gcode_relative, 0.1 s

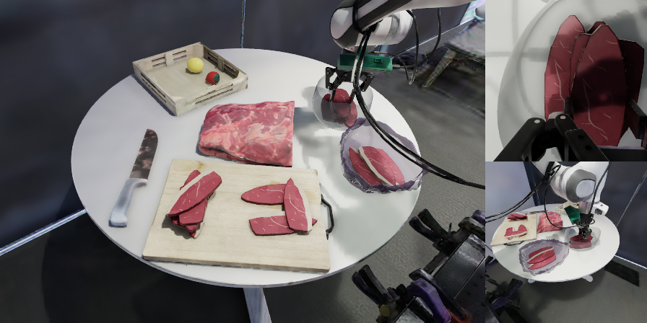R 678 -278 51, 0 0 -100, 70 71 0, 56. Camera 227 501 606, 54 -46 -71, -62 -78 3

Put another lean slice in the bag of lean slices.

G91 G1 X-0.8 Y0.4 Z-0.6 A0.0 B0.0 C0.0 S26.6
